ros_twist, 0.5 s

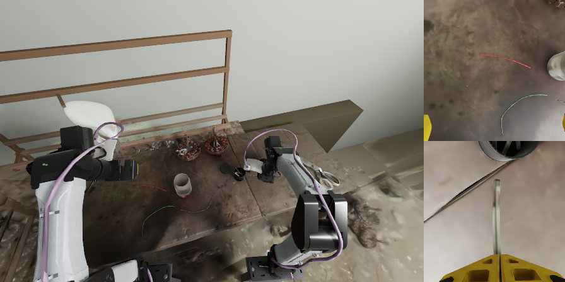R 339 -262 106, 24 5 -97, 92 -33 20, 1. L 281 295 308, 49 1 -87, 0 -100 -1, 94. Camera -44 -8 817, 65 -4 -76, -7 -100 0

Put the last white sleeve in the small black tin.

right_twist: {linear: {x: 0.065, y: 0.062, z: 0.040}, angular: {x: -0.72, y: 0.18, z: 0.73}}
right_gripper: {position: 0.000}
left_twist: {linear: {x: 0.000, y: 0.000, z: 0.000}, angular: {x: 0.00, y: 0.00, z: 0.00}}
left_gripper: {position: 0.094}
